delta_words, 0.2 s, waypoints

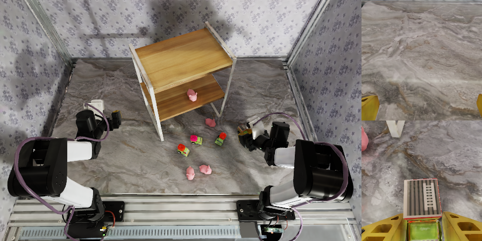R 269 835 420, -40 60 70, 87 1 49, 31. L -328 783 490, -3 45 89, 100 -2 4, 93. Camera 852, 0 86 50, 100 1 0

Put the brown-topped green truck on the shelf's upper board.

R right 0 close 7 L right 0
